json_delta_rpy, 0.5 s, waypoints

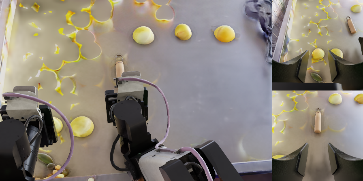R 521 13 67, 97 12 -21, 12 -99 0, 48. L 428 208 138, 97 2 -23, 2 -100 1, 47. Camera -1 1 852, 57 -2 -82, -1 -100 2

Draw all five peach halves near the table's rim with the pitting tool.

{"right": {"position": {"x": 21.3, "y": 11.9, "z": -11.6}, "rotation": {"roll": -0.1, "pitch": 1.2, "yaw": -1.2}, "grip": 0.54}, "left": {"position": {"x": -5.8, "y": -0.7, "z": 12.1}, "rotation": {"roll": 0.4, "pitch": -0.9, "yaw": -1.4}, "grip": 0.55}}
